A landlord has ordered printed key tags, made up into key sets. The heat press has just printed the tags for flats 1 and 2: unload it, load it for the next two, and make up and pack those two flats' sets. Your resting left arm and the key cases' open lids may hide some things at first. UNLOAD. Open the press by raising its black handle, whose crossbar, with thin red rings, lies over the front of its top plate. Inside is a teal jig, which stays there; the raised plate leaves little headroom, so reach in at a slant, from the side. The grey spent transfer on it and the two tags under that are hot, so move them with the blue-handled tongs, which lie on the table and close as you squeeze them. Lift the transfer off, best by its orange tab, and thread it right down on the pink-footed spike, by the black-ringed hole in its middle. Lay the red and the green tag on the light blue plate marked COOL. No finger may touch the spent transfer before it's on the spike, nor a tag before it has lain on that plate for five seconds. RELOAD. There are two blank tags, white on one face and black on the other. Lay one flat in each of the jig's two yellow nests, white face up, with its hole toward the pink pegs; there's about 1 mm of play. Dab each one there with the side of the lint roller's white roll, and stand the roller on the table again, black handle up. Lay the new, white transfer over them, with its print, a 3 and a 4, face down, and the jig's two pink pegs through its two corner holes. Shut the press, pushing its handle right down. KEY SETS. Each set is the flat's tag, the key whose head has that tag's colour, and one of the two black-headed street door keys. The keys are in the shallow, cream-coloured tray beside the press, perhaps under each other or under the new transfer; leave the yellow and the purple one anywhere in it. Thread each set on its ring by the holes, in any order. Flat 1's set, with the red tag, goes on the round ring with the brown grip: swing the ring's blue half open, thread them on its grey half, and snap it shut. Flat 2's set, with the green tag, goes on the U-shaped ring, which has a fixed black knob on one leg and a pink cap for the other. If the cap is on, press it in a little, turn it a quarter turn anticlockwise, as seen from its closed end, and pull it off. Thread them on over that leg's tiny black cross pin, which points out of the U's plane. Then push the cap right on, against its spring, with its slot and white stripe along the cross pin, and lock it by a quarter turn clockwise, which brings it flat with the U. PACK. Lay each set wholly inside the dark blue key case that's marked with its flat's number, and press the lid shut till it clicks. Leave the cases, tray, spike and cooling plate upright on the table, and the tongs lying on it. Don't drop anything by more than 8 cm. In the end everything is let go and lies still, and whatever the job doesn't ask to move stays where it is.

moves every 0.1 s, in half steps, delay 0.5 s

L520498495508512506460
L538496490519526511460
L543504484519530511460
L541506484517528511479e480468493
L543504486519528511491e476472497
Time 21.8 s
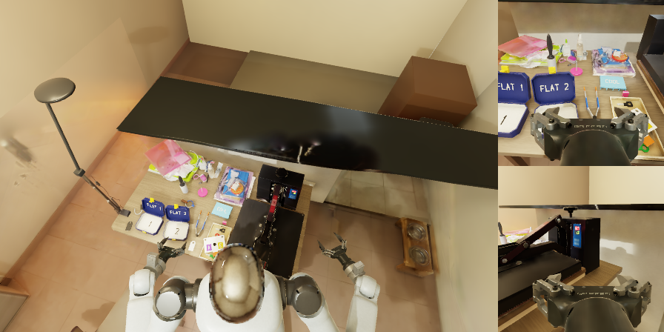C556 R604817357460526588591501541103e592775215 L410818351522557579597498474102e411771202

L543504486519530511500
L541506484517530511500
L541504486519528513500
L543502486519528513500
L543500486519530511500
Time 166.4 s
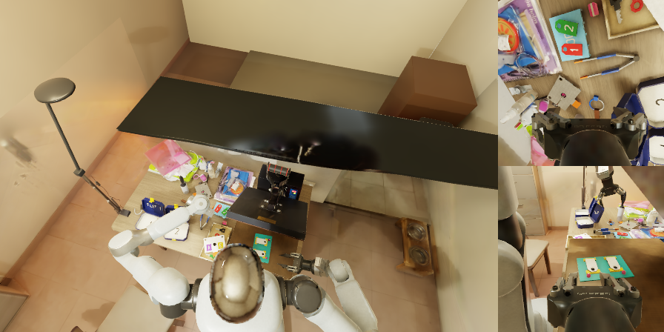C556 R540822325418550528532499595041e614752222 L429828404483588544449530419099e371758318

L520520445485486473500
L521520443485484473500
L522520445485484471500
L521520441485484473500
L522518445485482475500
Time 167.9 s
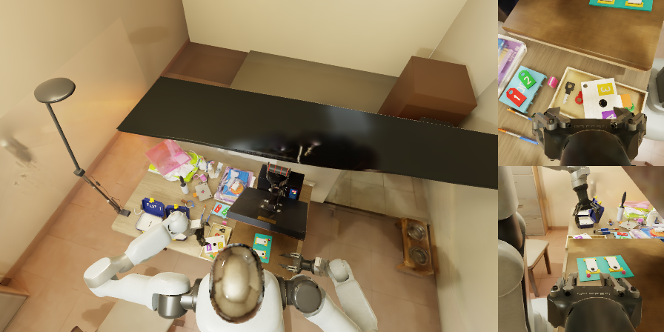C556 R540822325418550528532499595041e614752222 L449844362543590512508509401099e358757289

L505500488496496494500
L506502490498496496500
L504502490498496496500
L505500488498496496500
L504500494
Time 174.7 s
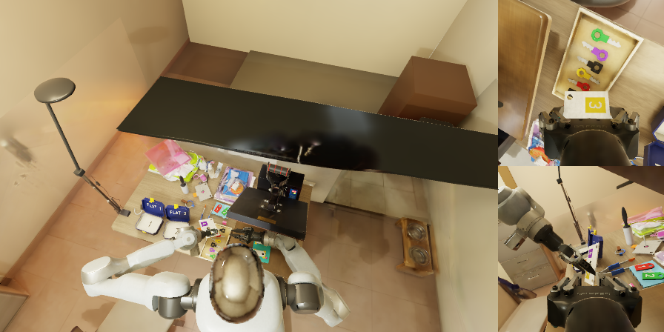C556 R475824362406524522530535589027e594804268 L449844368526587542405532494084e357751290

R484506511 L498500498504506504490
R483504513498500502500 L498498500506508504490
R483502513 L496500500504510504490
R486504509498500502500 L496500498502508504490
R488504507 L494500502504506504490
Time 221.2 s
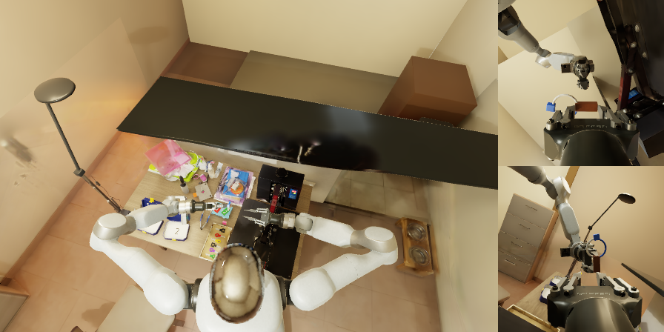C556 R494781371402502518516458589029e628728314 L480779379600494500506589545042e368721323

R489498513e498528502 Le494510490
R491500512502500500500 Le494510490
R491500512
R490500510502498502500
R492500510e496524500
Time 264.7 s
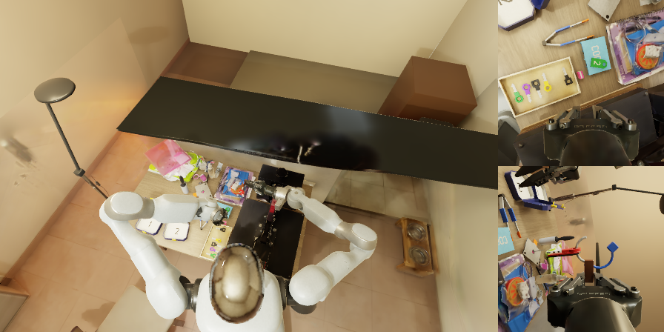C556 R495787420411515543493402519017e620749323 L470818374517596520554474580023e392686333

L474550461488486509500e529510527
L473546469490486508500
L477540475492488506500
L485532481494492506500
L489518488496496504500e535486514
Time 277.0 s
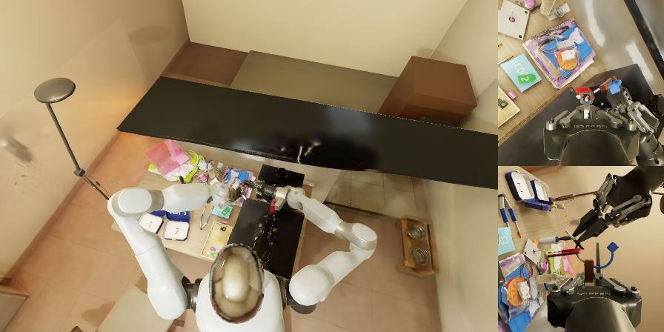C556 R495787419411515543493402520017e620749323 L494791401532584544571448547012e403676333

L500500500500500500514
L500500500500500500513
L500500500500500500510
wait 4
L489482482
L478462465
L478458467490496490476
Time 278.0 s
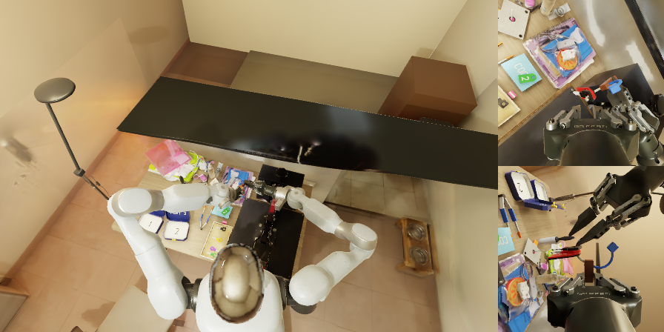C556 R495787419411515543493402520017e620749323 L494791401532584544571448547023e403676332

L483464477479492481476e452500460
L484466497477488477486e455510472
L486468507477488477500
L488470509477490477500
L488470509477490477500
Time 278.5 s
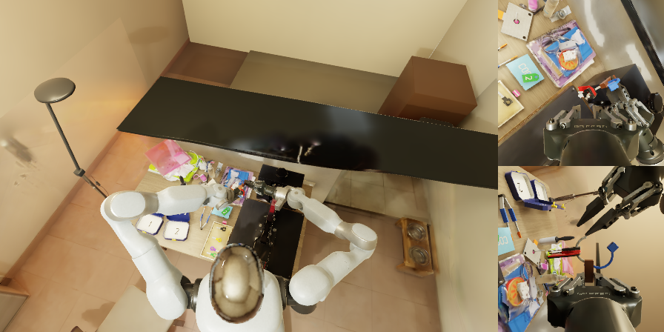C556 R495787419411515543493402520017e620749323 L491786397533584543570448549019e398674328

R499490476502490502490 L488470509477488477500
R498478450506480506490 L490472508477488477500
R501472444508478508490 L492472508477490477500
R501474444506478508490 L492472508477490477500
R501476442506480508490 L494472508477488477500
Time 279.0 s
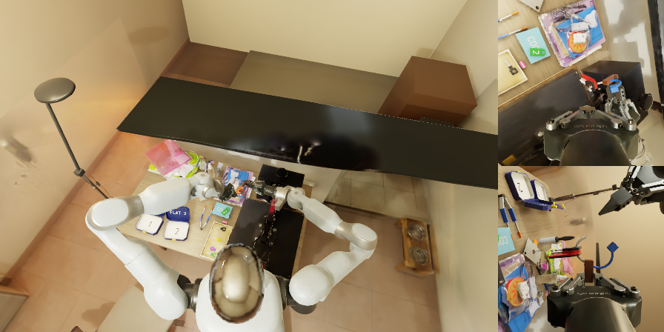C556 R495787419411515543493402520017e620749323 L489779394546584528556448564000e388677322

R503480444506480506490 L496474506477490477500
R502490464504488504490 L496484506487494487500e484526501
R504496492 L498484506487492487500
L508476498479492479500
L510476502475490477500
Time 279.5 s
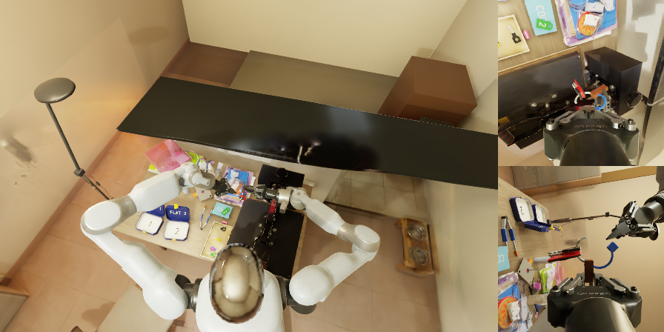C556 R493781406404508527496401513017e622748321 L487771394563577514537455582000e380684320

L512478501477490479500
L506488502487494489500
L506502504494498496500
L514504503496498496500
Re500484506 L514508501
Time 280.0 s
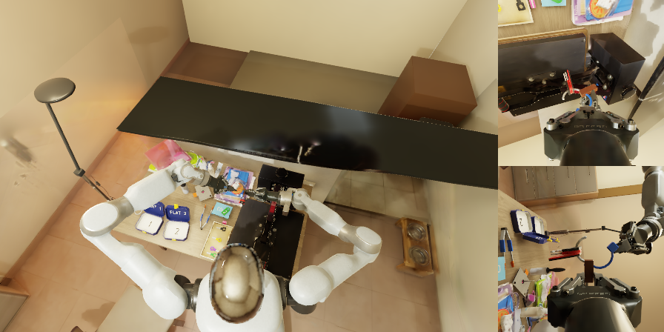C556 R494779400402505520497401510017e623748320 L488766393575566505523466591000e376691321

Re500482508 L512508499
L514506497498500498500
L514506497
L514508497
L510504498
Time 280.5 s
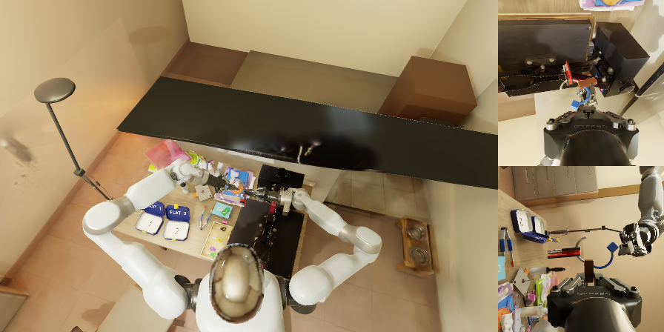C556 R494779400402504520498401510017e623748319 L491764394580560503517473595000e376693322

L506502498
hold
hold
hold
hold
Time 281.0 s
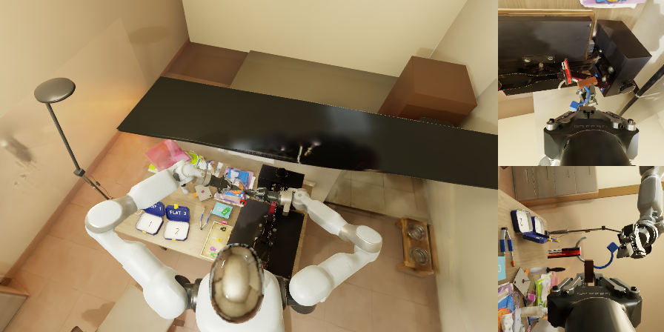C556 R494779400402505520497401510017e623746320 L494765393581559503516474595000e377694324

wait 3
L508506496498500500500
L514510491
L509512480
L501510472
L495512470
L493514470
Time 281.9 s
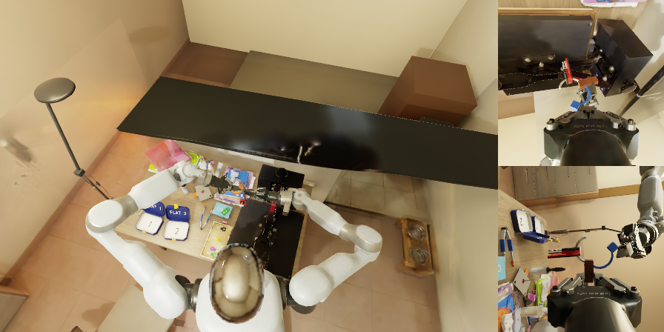C556 R494779400402505520497401510017e623746320 L494766393581559502516474595000e378694324

L493518472
L493520474
L495522478
L495520482
L495516488e488514495
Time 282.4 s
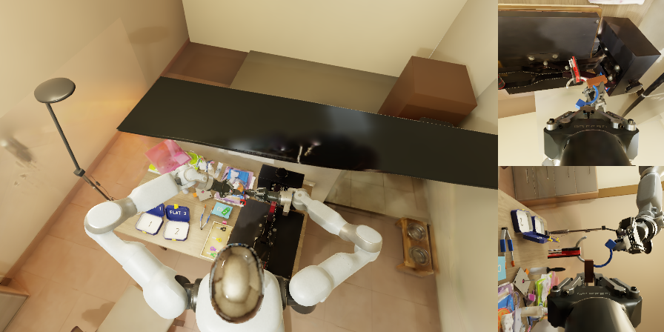C556 R494779400402505520497401510017e623746320 L496768388581559502516475595000e376694323

L498514490e490514496
L498514492
L498512494
L498512494
L498512494
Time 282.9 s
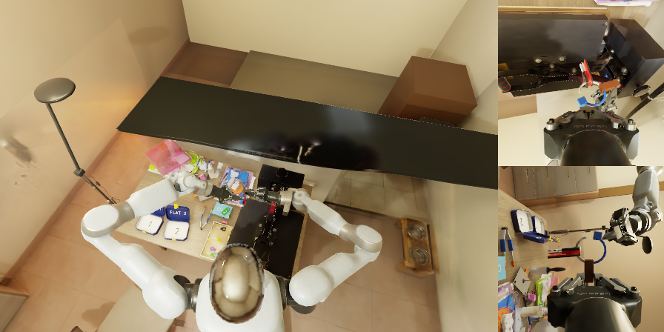C556 R494779400402505520497401510017e623746320 L495772383581559502516475595000e374696321

L496510494
L496508496
L496508496
L496506496
L496506496
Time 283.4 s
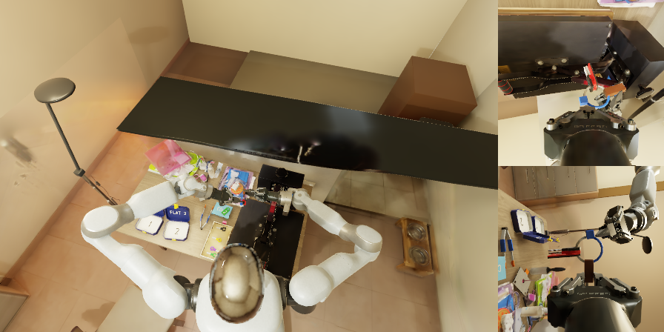C556 R494779400402505520497401510017e623746320 L495775382581559502516475595000e373698321

L496506496
L498506498
L498506498
L498504498
L498504500
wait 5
L492486502
L484470507
L471458515498498498500
R500504498 L463452522496498496500
R500506498 L470470543486500493540
R500506498 L481486561476502491540
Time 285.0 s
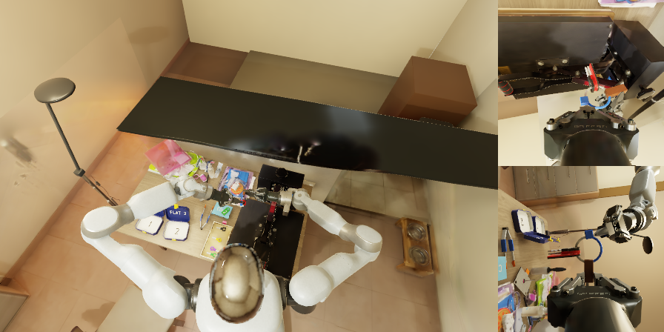C556 R494780400402505520497401510017e623746320 L495776381581559502517475595000e372698321

R500506498 L491500568476502493540
R500504498 L501496564482500495528
L504496552486500495515e530524545
L506490534494498496507e513520523
L505492530496498496500
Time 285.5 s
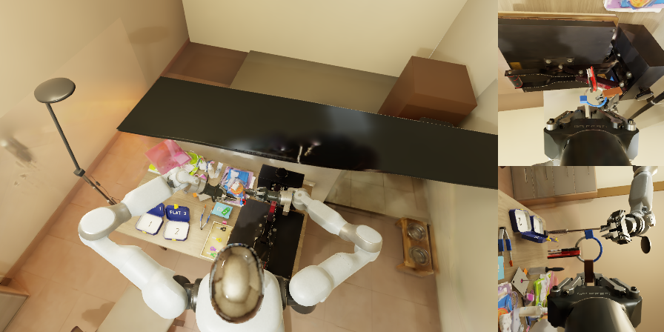C556 R494778401402504520498401510017e623746320 L487772384581558493518486597018e372698320

L511490524496502494500
L509492526496500494500
L507488524496498496500
L509488522496500496500
L511490520
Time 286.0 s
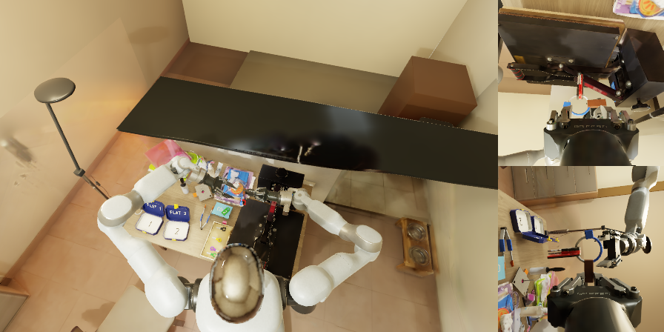C556 R494779400402504520498401510017e623746320 L486774394582554483519502598054e380703333

L509492522498500496500
L509488520496500494500
L509486516
L507484512
L508484508
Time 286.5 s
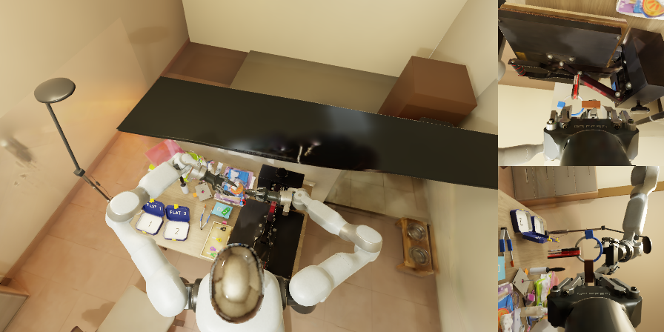C556 R494779400402504520498401510017e623746320 L486776398583552479520508598055e385705337

L508484506
L508484506
L508484506
L506488504
L504492504
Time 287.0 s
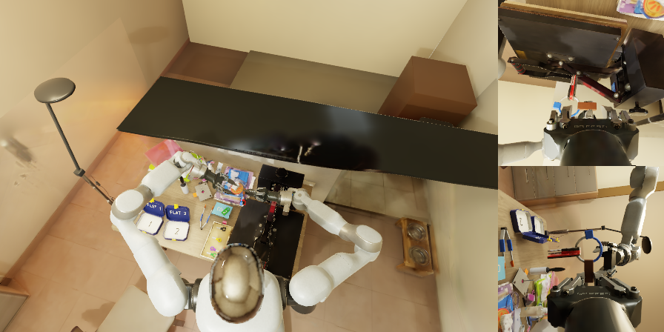C556 R494779400402504520498401510017e623746320 L486777400583551477521511597055e387707340

L502496502
hold
hold
L516506497502498500500
L528512495
L525514485500500502500
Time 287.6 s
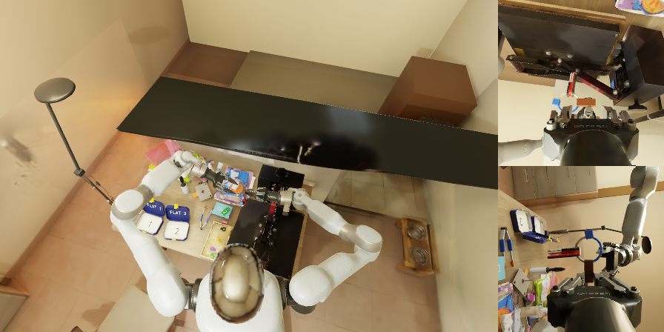C556 R494779400402504520498401510017e623746320 L487775400584550477521510597055e387707340

L522514489
L518512489
L516512491500498502500
L514512491
L508508490
L506508494
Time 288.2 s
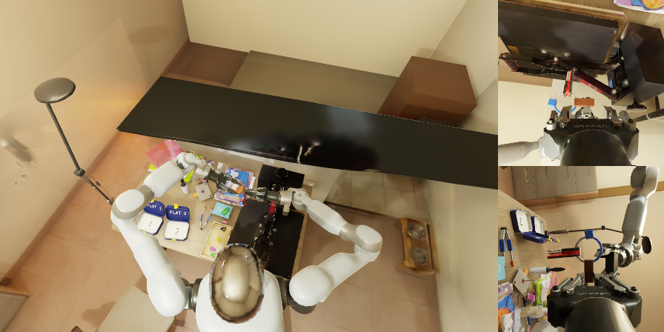C556 R494779400402504520498401510017e623746320 L492776400584550480519508598055e387707340

L508510496
L512512493
L508512494
L504508494
L500504496
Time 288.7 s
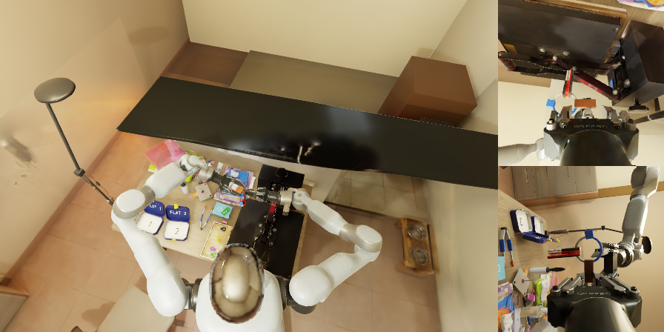C556 R494779400402504520498401510017e623746320 L495778399584550481518508598055e388706340

L500504496500502500475
L500504496500500500475
L500504496500500500482
L500504500500500500488
L498502500500500500488
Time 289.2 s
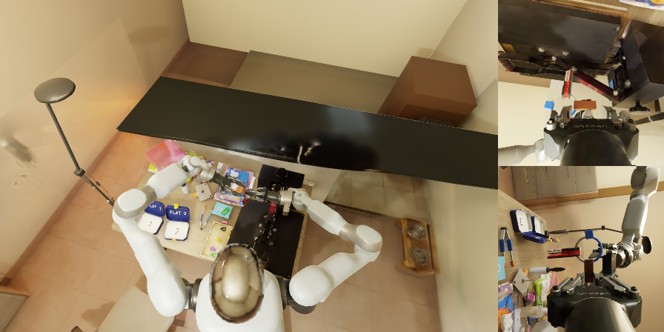C556 R494779400402504520498401510017e623746320 L497779399584551481518508598055e389707341

L498502500500500500488
hold
hold
hold
hold
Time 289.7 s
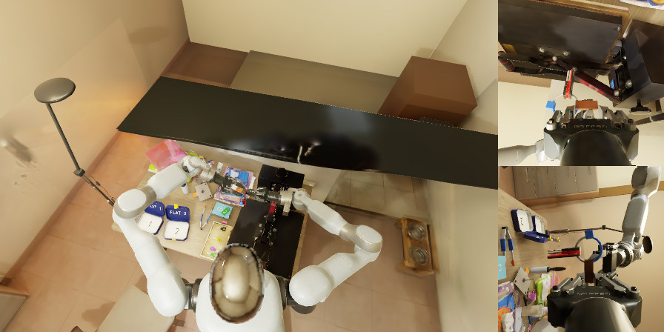C556 R494779400402505520497401510017e623746320 L497779398584550481518508598043e389707341

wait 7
L478488505
L456478508498498500490
R504502504500500498514 L440486511488486493490
R512510509500502496514 L431500513477476489490
R538516508500504496510 L430516507473472487490
R554512498 L460512490473478483490
R562508495 L459514486471478483490
R560508495 L455516488471478483490
R536508498 L457512488473478483490e458538458
R514508503e504484498 L457514488473478485490e460538456
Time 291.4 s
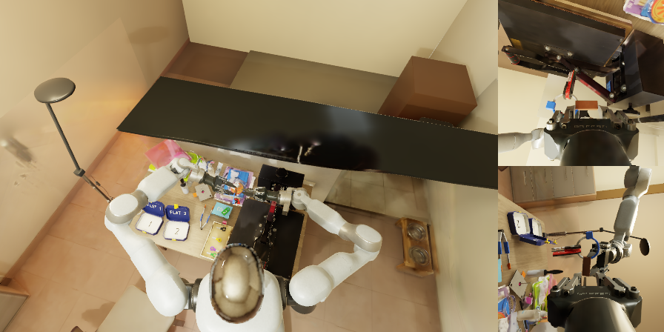C556 R493777400402503519499401510026e622746321 L486778399588545483510516598042e382709336

R502506502e500482506 L460510490473478483490
R502504502 L462510490473478483490
R502504502 L458512490473476483490
R502504504 L456512490473476483490
R502504502 L457514488473478483490
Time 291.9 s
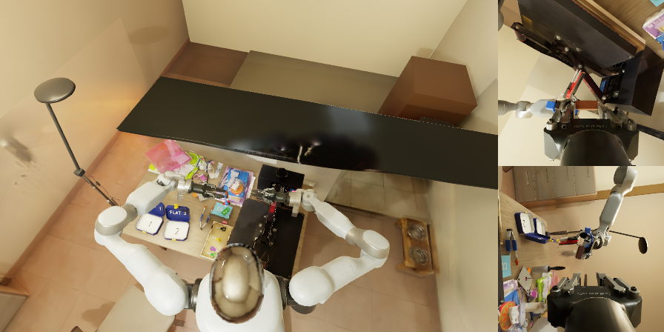C556 R505778398402504519498401510029e627743314 L474783397595530494494539592042e371718327

L460514490473478483490
L458514490473478483490
Re498482506 L456512490473478483490
Re498480508 L456514490471478483490
L458514490473478483490e480518449
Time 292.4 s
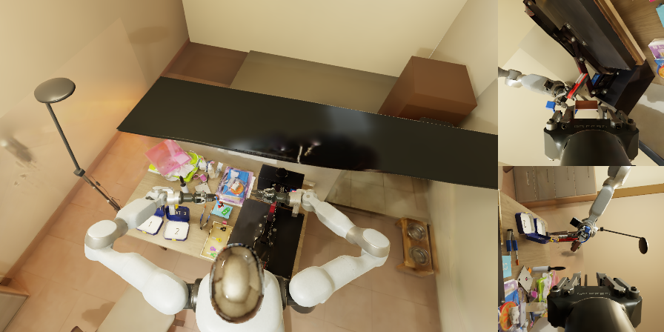C556 R505778398402504519498401510029e627741315 L461788395598515511482564575042e363725315

L458514490473476483490e482516447
L456510492473476483490
L458510492473478483490
L456512492473478483490
L456514490473478483490
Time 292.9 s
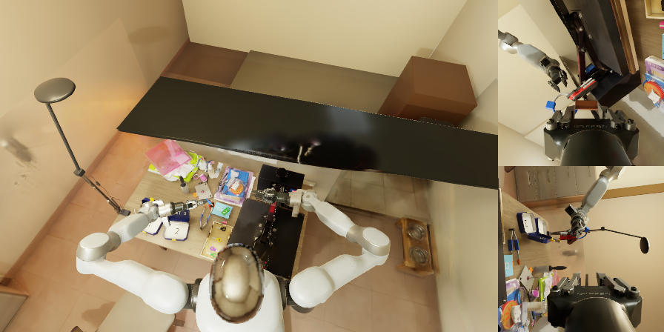C556 R505779398402505520497401510029e627739316 L449793393595506529479583551042e358728304

Re498482508 L456514490473476483490
Re498480508 L458514490475476483490
L458512490475478483490
L456512492473478483490
L454512492473476483490
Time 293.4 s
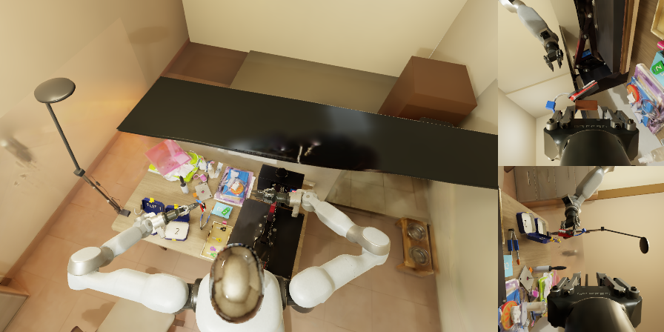C556 R505779398402505520497401510029e626739316 L436798391588503548483595524042e354730292

L458512492473478483490
L458514490475478483490
L456512492475476483490
Re498482508 L456514490473476483490
Re496480508 L458510492475478483490
